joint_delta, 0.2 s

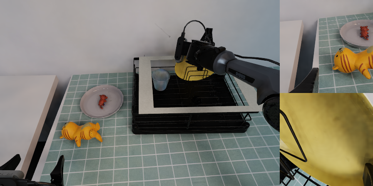R joints 26 127 -106 -67 50 -7, 580 -210 200, 78 -42 -47, 45 -15 88, 6. L joints 8 0 -1 -11 21 18, 177 307 159, 95 5 -31, 0 -99 -13, 100. Camera 19 34 577, 67 3 -74, 0 -100 -4

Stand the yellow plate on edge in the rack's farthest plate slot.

R498504507491493514498
